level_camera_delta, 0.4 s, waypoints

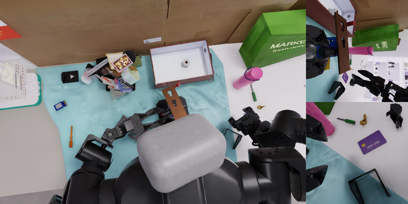R 383 1001 105, 8 93 36, -79 28 -55, 53. L 50 954 101, 89 26 38, 39 1 -92, 22. Camera 1116, 0 99 16, 100 0 0

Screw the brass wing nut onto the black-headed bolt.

R603535535474538506499 L495500515501527500478
